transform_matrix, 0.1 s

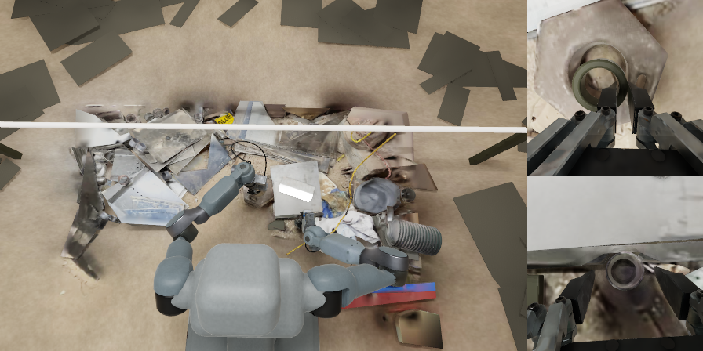R 323 -254 37, 42 5 -91, 10 -99 -1, 63. L 456 7 117, -3 -14 -99, -98 18 0, 10. Camera 62 -46 1572, 32 1 -95, 1 -100 -1
right matrix: 0.904 0.100 0.416 0.323 0.088 -0.995 0.049 -0.254 0.419 -0.008 -0.908 0.037; gripper: 0.063
left matrix: -0.174 -0.984 -0.026 0.456 -0.974 0.176 -0.144 0.007 0.147 0.000 -0.989 0.117; gripper: 0.010

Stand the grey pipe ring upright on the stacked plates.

right matrix: 0.903 0.100 0.418 0.325 0.088 -0.995 0.047 -0.254 0.420 -0.005 -0.907 0.035
left matrix: -0.177 -0.984 -0.025 0.464 -0.974 0.179 -0.138 0.006 0.141 0.000 -0.990 0.110; gripper: 0.000
